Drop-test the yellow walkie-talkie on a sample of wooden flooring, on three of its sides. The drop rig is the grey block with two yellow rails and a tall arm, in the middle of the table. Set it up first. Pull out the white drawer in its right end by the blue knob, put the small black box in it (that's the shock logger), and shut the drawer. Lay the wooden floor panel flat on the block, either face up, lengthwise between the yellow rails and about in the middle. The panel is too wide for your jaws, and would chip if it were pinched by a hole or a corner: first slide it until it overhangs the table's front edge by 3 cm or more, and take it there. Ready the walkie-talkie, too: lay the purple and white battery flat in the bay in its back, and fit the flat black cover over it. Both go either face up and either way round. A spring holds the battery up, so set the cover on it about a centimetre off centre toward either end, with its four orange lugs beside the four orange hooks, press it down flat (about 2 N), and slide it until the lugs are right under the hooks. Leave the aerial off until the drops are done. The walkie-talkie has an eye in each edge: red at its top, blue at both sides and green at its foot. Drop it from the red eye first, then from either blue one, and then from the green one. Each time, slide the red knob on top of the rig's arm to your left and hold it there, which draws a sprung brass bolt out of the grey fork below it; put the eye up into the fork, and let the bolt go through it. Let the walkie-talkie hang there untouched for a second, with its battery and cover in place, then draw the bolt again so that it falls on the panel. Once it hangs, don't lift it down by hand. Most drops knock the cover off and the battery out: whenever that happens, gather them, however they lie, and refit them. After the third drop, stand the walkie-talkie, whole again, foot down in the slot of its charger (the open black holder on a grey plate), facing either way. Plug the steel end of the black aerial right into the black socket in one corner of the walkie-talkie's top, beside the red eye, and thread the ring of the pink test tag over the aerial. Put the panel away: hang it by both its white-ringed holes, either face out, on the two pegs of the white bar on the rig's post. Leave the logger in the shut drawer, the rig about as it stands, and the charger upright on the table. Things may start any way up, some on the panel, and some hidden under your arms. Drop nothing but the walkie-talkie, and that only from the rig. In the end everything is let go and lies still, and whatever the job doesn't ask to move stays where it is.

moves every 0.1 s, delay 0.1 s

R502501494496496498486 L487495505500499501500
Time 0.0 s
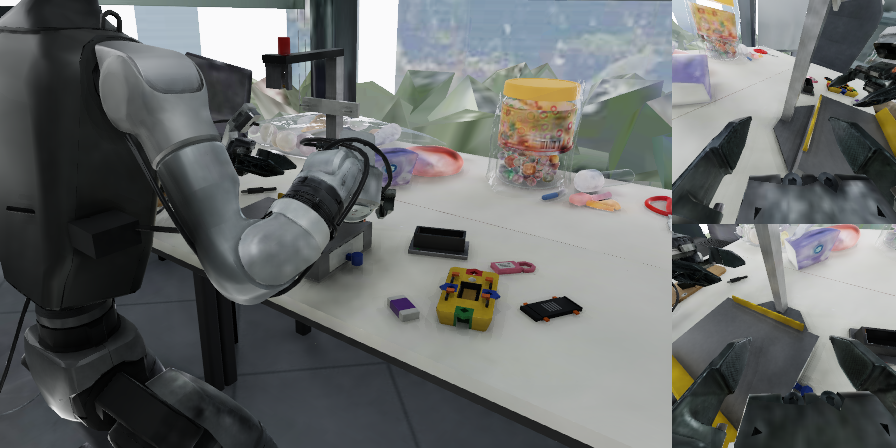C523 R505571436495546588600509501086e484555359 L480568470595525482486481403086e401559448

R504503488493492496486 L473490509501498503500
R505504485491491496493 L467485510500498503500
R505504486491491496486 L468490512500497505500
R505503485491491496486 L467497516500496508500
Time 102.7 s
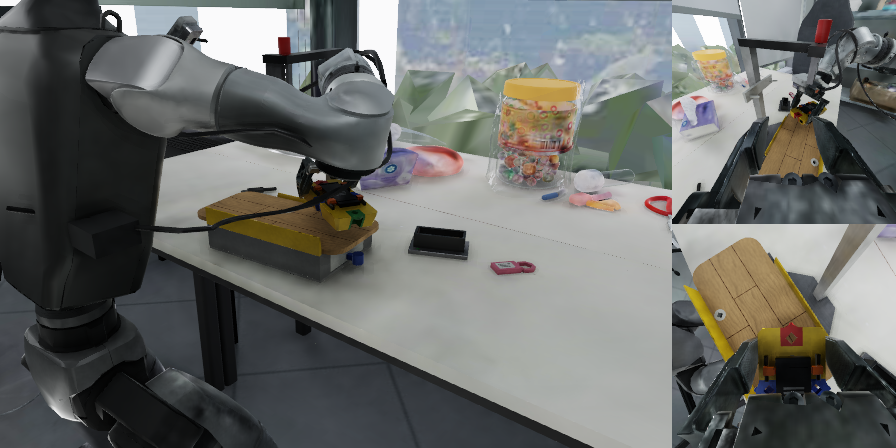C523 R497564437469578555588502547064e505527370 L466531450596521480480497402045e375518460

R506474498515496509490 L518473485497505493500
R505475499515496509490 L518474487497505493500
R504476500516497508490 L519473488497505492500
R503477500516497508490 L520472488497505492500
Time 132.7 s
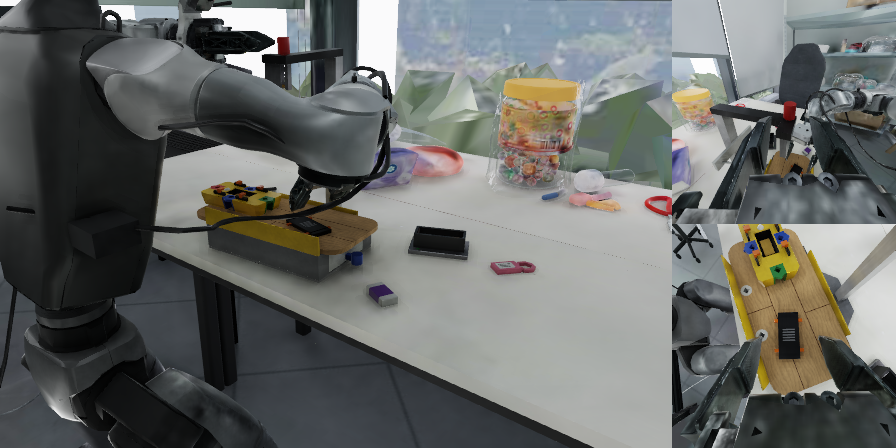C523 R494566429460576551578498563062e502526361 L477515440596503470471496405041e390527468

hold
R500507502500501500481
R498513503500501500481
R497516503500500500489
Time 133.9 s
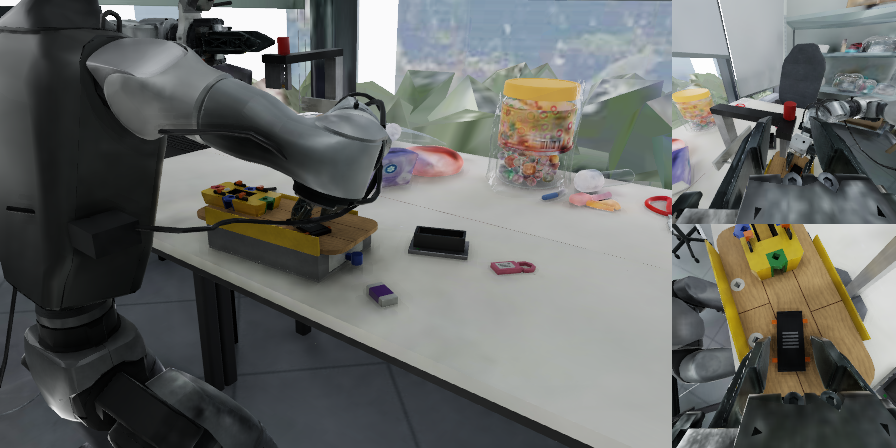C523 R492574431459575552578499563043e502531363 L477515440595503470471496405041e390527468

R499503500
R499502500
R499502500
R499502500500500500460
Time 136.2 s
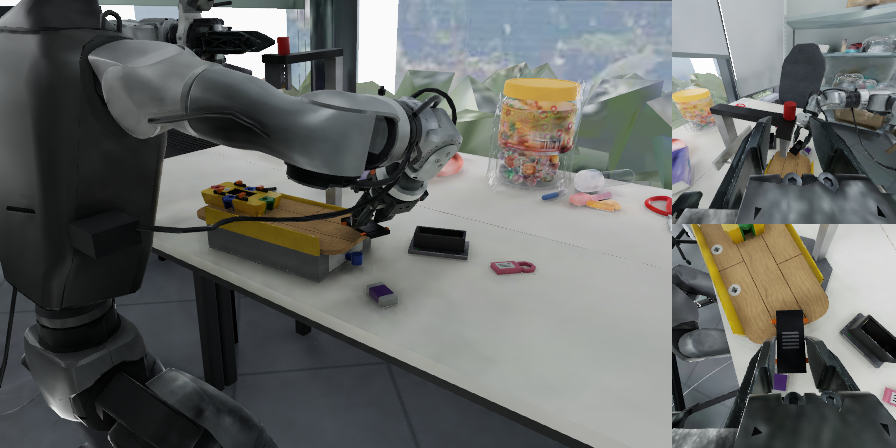C523 R513570418464576555583499555031e500525358 L477515440595503470471496405041e390527468

R539511488501507499490
R537516490501508499490
R533517491500508498490
R522510493499505498490
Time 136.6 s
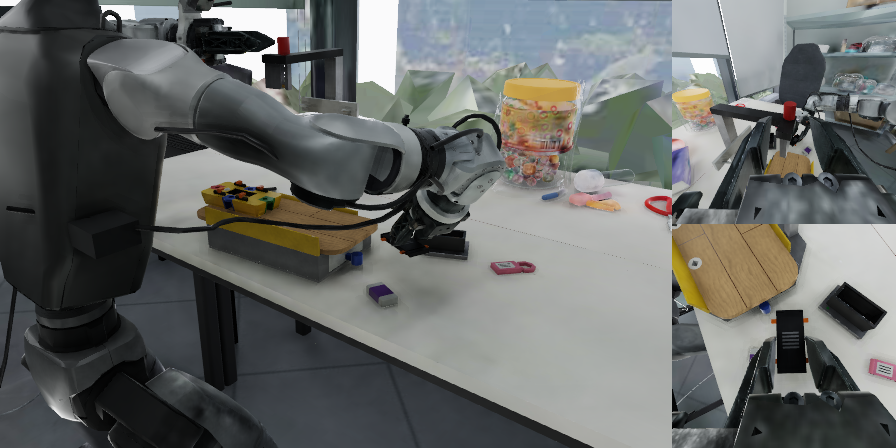C523 R526576415470575559588499547031e501531361 L477515440595503470471496405041e390527468

R512510498499503499490
R505512504500503499490
R503513506501503499490
R504510505501503499490
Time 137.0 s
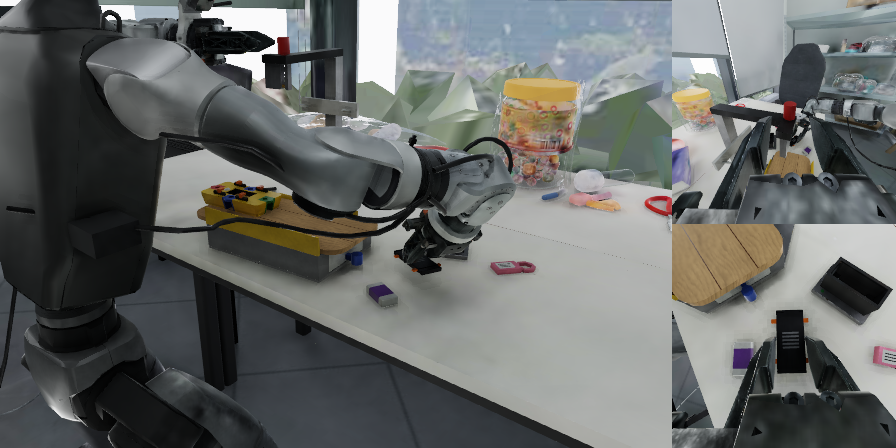C523 R529581415473576559590499543031e501534365 L477515440595503470471496405041e390527468

R504508504
R504504503
R503502502
R503503501
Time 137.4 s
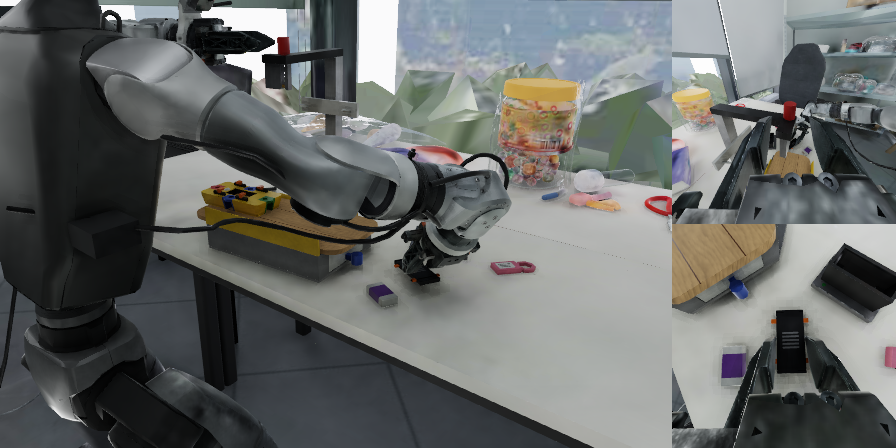C523 R530586415474576560591500541031e501537367 L477515440595503470471496405041e390527468

R502503502
R503504502
R503502502
R503499501
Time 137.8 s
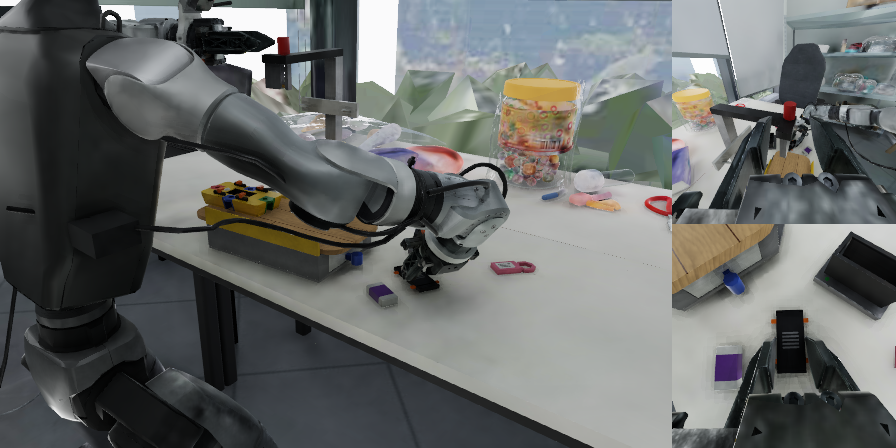C523 R530588416474576560591499541031e501538368 L477515440595503470471496405041e390527468

R502498500
R501498500500500499514
R501498500500500499514
R501498500500500499511
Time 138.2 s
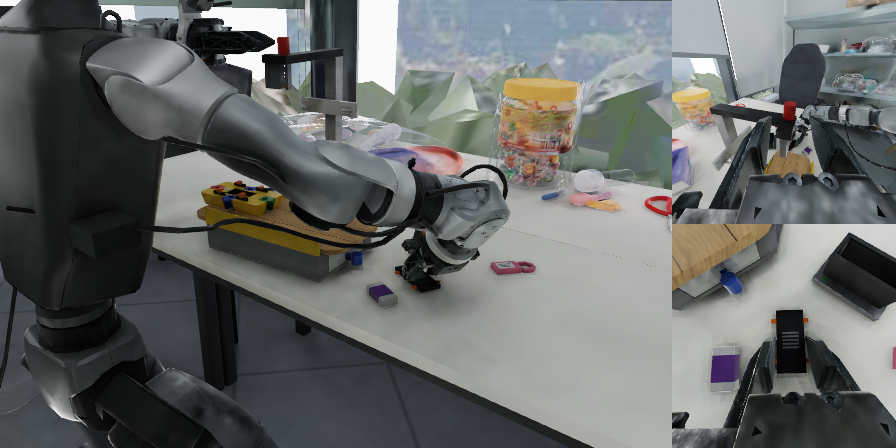C523 R530588416474576560591499541037e501538368 L477515440595503470471496405041e390527468

R502497501
R502497501
R501498501
hold
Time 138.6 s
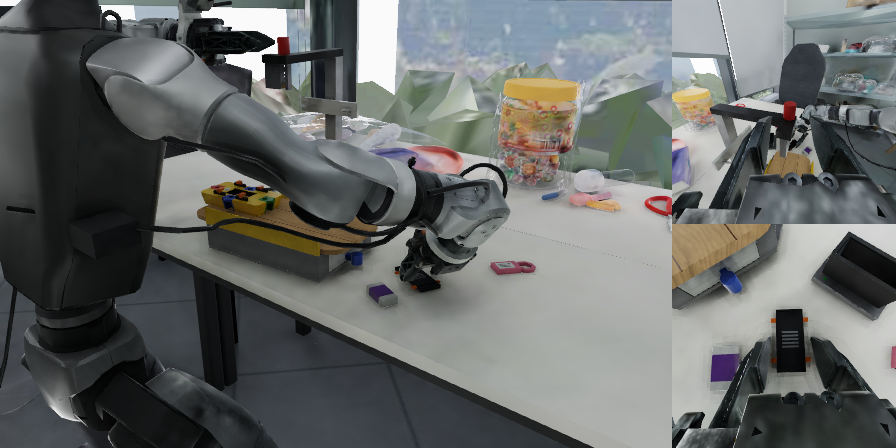C523 R530588416475576560591498541043e501537368 L477515440595503470471496405041e390527468

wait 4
R501482495
R502465489
R486466490501498502506
R468477496503495503506
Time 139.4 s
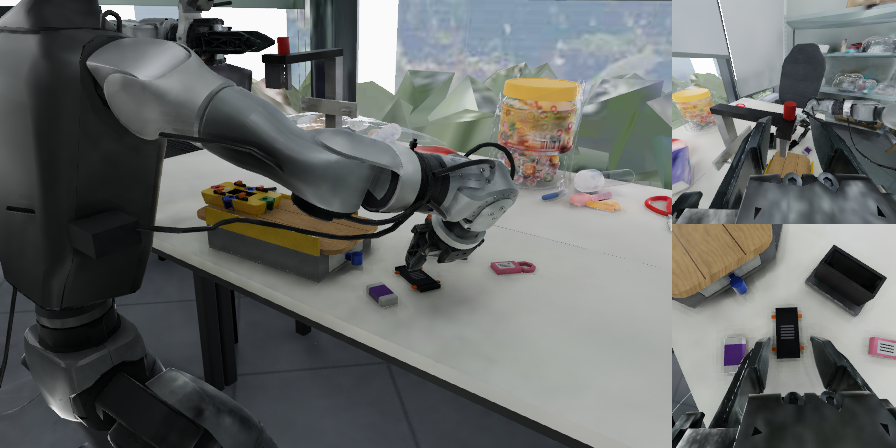C523 R531581412476577559591497540044e501533363 L477515440595503470471496405041e390527468

R462485499504494503500
R462484503506494502506
R461485504506495502506
R461485503506495502500
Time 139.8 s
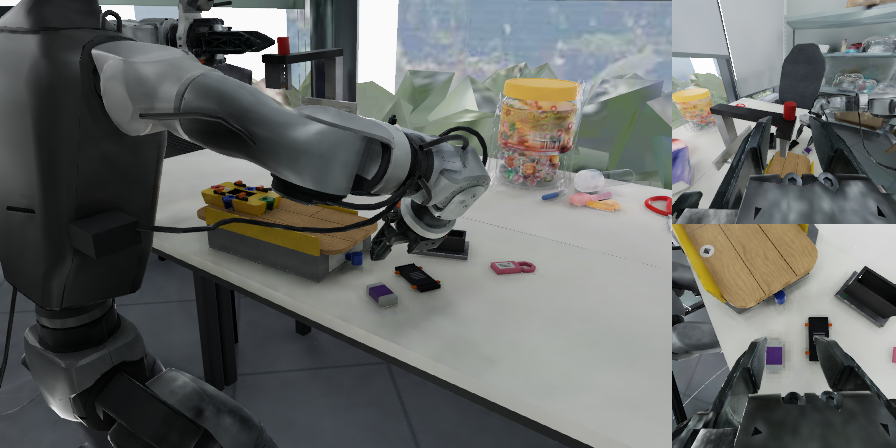C523 R518577409470575559589500546052e498526354 L477515440595503470471496405041e390527468

R461485507506494502508
R461484510507493501507
R460485511506493501500
R473489509505495501500
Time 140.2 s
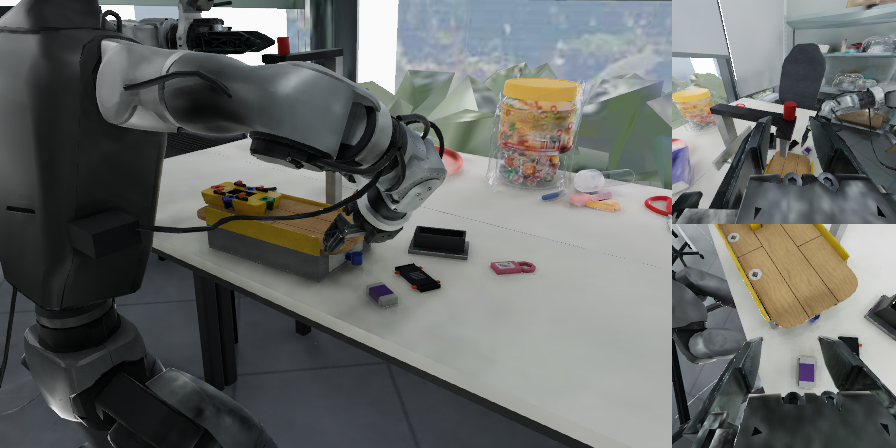C523 R504573409464572559586501552060e495518349 L477515440595503470471496405041e390527468

R474489514506495501508
R471490516505494502508
R462492515504493503505
R475496509502496502500
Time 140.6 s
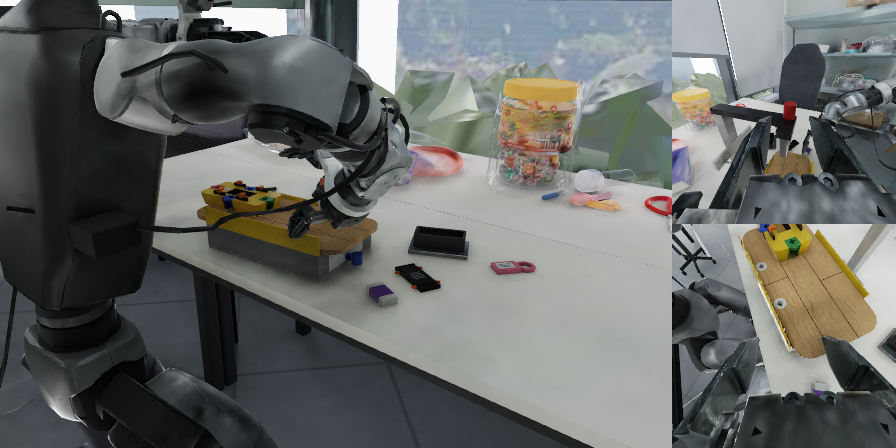C523 R494569414458568560581499558068e495515349 L477515440595503470471496405041e390527468

R475498509501496503509
R472496514502495503508
R464496517502493504505
R474502508499495503500
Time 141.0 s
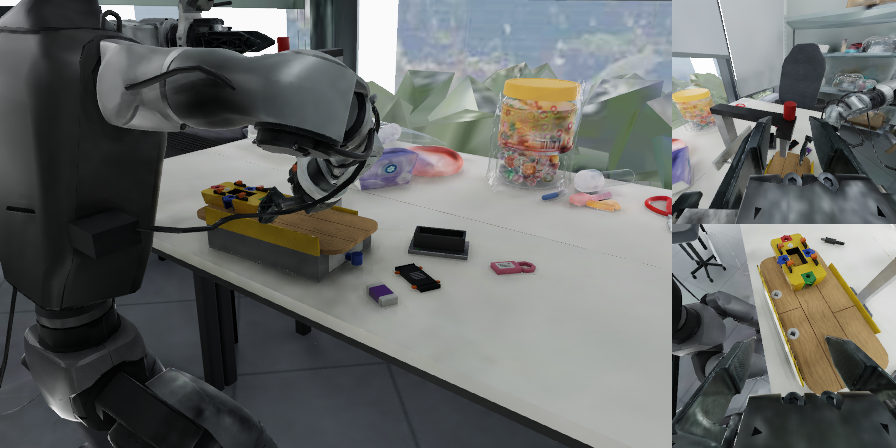C523 R484566420452564560577498564076e496518351 L477515440595503470471496405041e390527468

R476503510499495502506
R474502515500495502505
R468499521501493503500
R478504510499495502500
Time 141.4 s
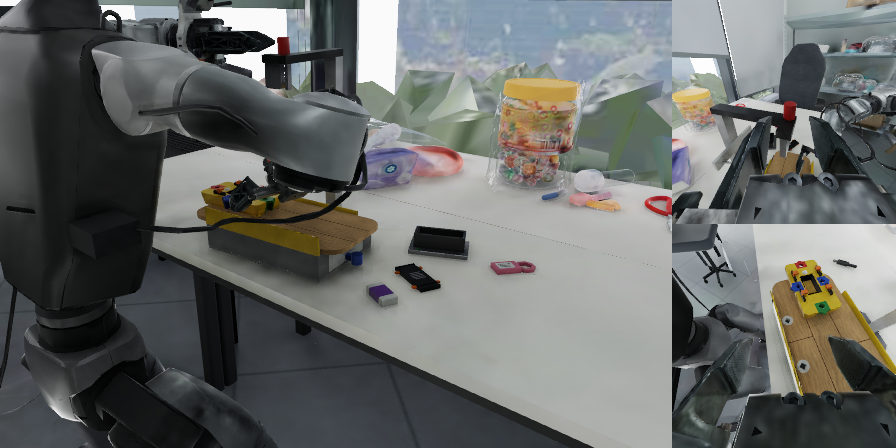C523 R474564427445560558572498569082e499526355 L477515440595503470471496405041e390527468

R481505513499495502500
R481503522500495502500
R476500531502493503500
R486505518499496501500
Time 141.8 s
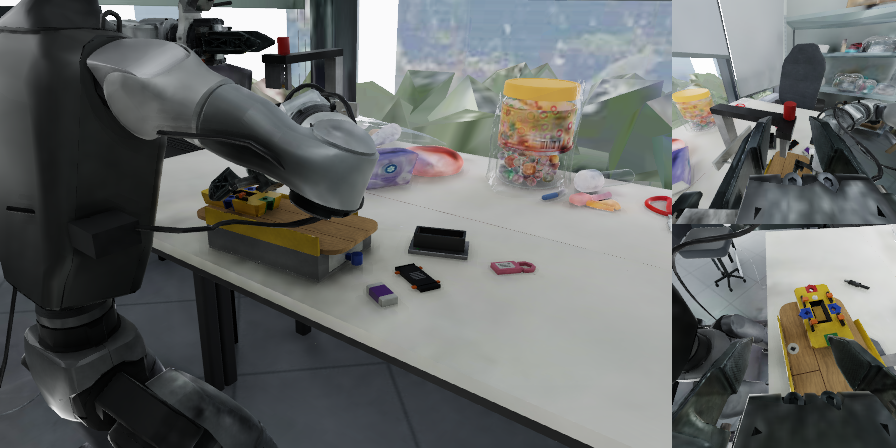C523 R465563434438556555566498575082e501534364 L477515440595503470471496405041e390527468

R492507517498497501500
R494505521500497501500
R492502527501496501500
R493503527501496501500
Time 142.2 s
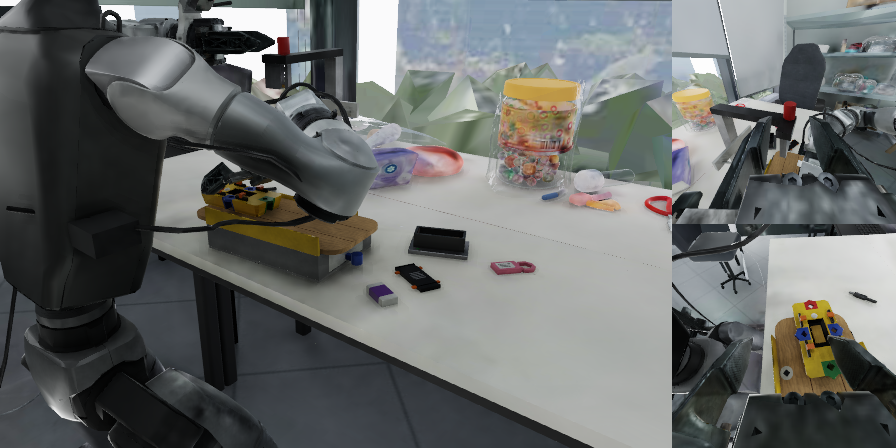C523 R461564442435555552562499579082e502539375 L477515440595503470471496405041e390527468

R495503526501497501500
R497504524501497501500
R497502521501497501500
R498501514
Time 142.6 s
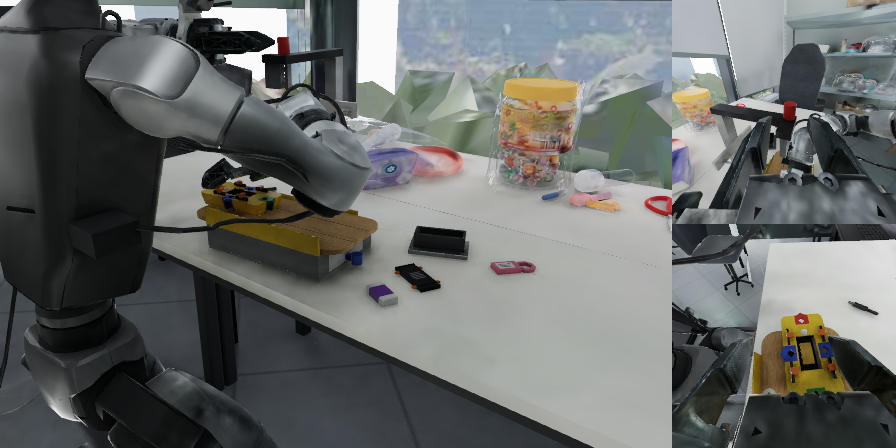C523 R459565451432554549559500581082e501541384 L477515440595503470471496405041e390527468

R498500511
R498499511502498500500
R497497512503498500500
R497498511503498500500
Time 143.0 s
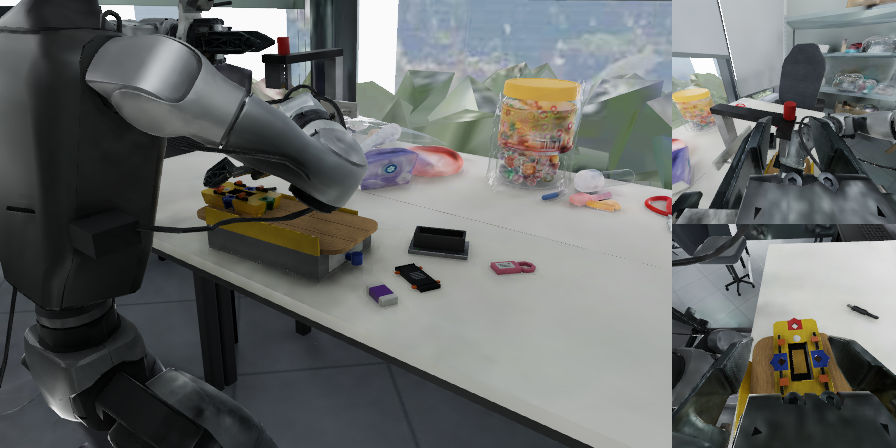C523 R458565455431553548557500582082e500542389 L477515440595503470471496405041e390527468

R496498511502498500500
R497497511502498500500
R497497511502498500500
R498497507
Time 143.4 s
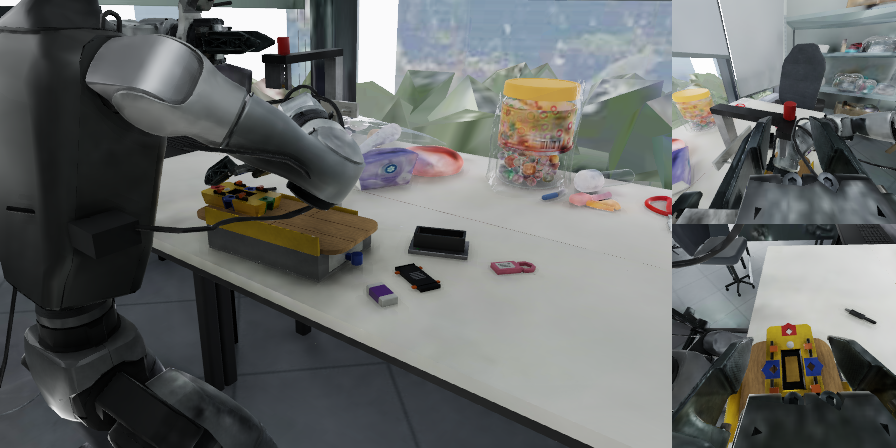C523 R458565457430553548556500583082e499542391 L477515440595503470471496405041e390527468

R497497504
R498497503
R498497503
R498497503
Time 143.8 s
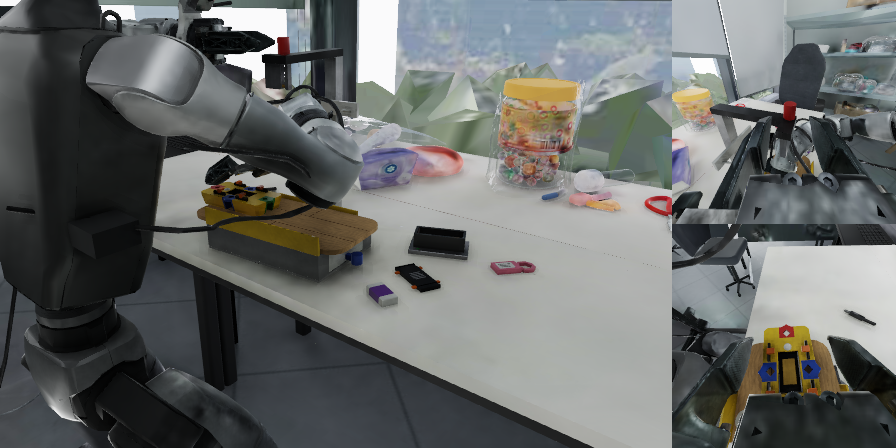C523 R458566458430553548556500583082e499542392 L477515440595503470471496405041e390527468

R497496502
R498497502
R499498501
R499498501
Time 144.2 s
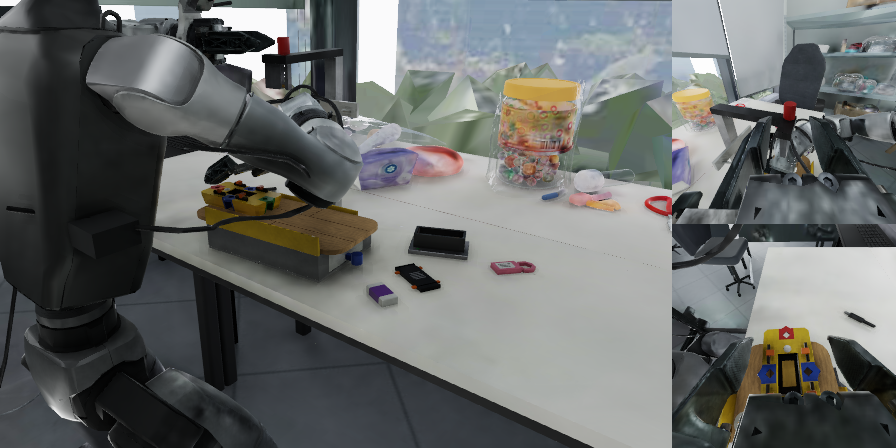C523 R457565459429553548556499583082e499542393 L477515440595503470471496405041e390527468

hold
hold
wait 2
R496507501500499500494
R494512502500499500494
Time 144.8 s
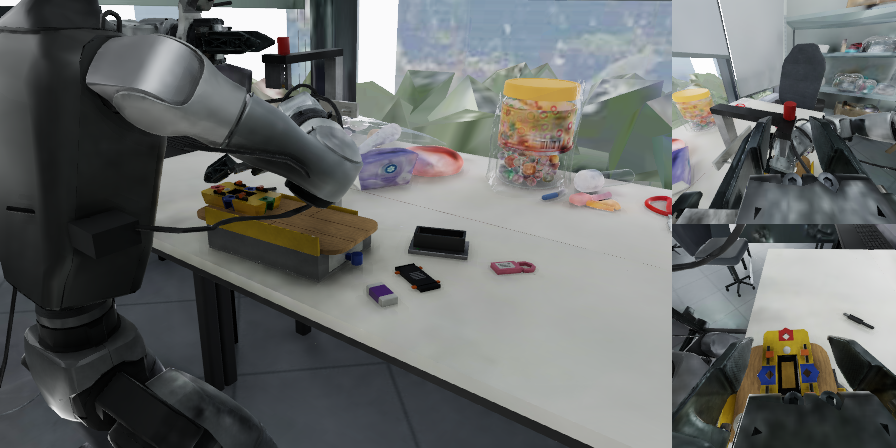C523 R457565459429552548555498583081e498542393 L477515440595503470471496405041e390527468

R493516502
R496517501
R497514500
R498512500
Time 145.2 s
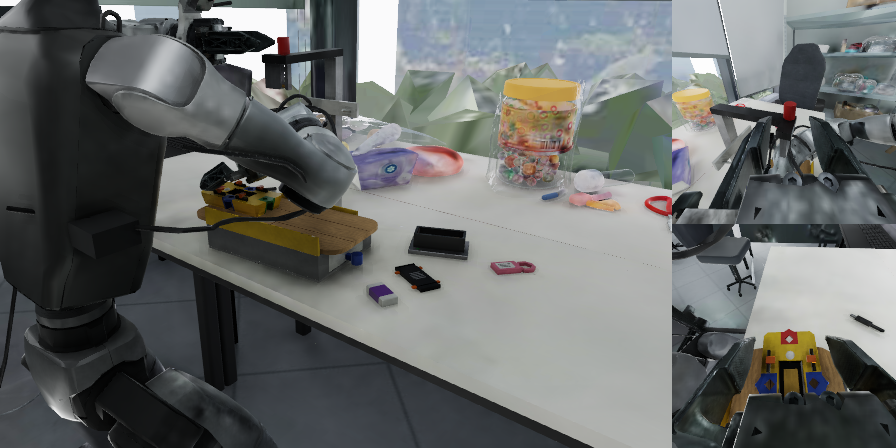C523 R454569460428552547554498584077e497544394 L477515440595503470471496405041e390527468

R497511501
R497511501
R497511501
R498510501
